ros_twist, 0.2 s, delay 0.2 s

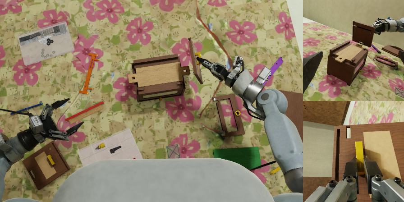R 508 -178 226, 63 74 -22, 5 -32 -95, 10. L 311 248 292, 55 -84 -4, -82 -54 20, 100. Camera 97 6 1200, 26 0 -97, -2 -100 0

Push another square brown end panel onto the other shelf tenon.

right_twist: {linear: {x: -0.001, y: 0.023, z: 0.004}, angular: {x: 0.16, y: 0.04, z: 0.00}}
right_gripper: {position: 0.000}
left_twist: {linear: {x: 0.000, y: 0.000, z: 0.000}, angular: {x: 0.00, y: 0.00, z: 0.00}}
left_gripper: {position: 0.101}
